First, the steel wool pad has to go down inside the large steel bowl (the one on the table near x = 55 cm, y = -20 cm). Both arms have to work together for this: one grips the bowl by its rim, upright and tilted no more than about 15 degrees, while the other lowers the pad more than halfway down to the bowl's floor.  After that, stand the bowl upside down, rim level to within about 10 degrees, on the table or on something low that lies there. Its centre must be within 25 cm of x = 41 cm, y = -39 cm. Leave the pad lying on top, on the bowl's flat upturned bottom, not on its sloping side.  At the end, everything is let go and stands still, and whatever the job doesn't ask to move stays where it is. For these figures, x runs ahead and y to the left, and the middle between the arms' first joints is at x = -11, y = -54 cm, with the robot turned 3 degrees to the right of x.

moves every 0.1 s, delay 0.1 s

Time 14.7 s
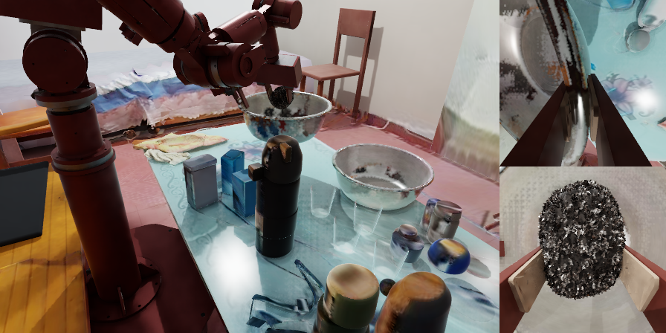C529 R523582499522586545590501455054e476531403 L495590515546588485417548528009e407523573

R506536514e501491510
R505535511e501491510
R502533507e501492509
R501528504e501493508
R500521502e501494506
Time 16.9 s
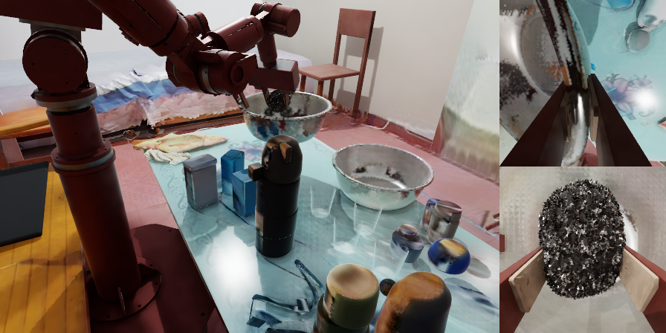C529 R519577494520586547591502458053e472534400 L495590515546588485417548528009e407523573

R487470469e490511485
R486473467e491511486
R485476467499501499490e491510486
R485479468e491508488
R487482471e492507490
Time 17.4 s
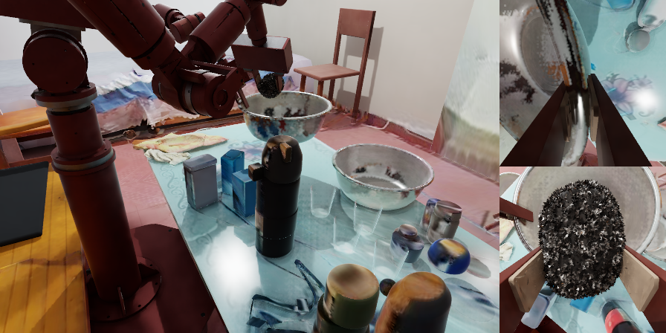C529 R511562477521586546590501457054e467539393 L495590515546588485417548528009e407523573

R489487476499501500490e494505491
R491491483e496504494
R495495490e497502496
R499499496e498501498
hold
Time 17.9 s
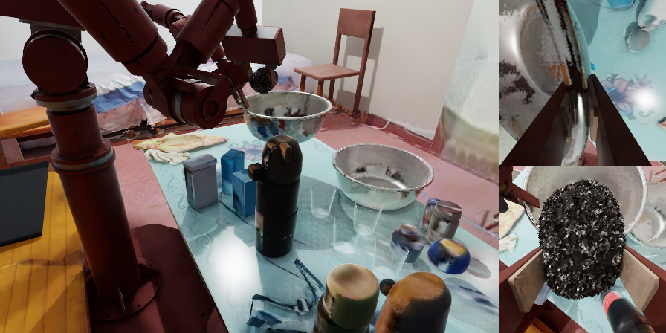C529 R507558469522587545590501456054e465541390 L495590515546588485417548528009e406524572

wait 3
L506498499495495495491
L512496498491491490492
L512496499490490490492
L512496499489490490492
L511496499488490490492
